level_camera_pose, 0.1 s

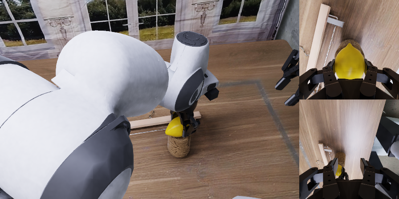R 345 565 495, -37 93 -6, 17 0 -99, 45. L 92 741 516, 0 100 -1, 50 -1 -87, 52. Camera 879, 0 77 64, 100 0 0
R586641374463593494517500401045 L523685379500600499550499413052

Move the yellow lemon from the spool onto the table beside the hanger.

L521680378499600500549500413013
